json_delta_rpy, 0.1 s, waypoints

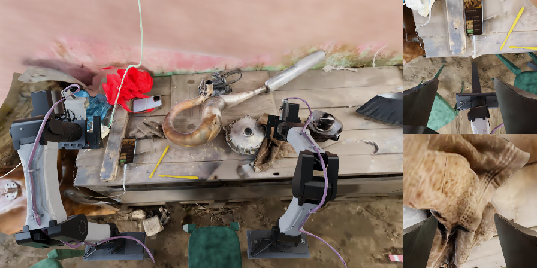R 436 -374 62, 55 -13 -82, -22 -98 1, 87. L 277 350 314, 48 -1 -87, -3 -100 0, 87. Camera -88 -38 981, 51 1 -86, -1 -100 -2

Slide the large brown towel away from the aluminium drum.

{"right": {"position": {"x": -0.2, "y": -1.6, "z": -10.9}, "rotation": {"roll": 0.6, "pitch": 0.6, "yaw": 0.8}}}
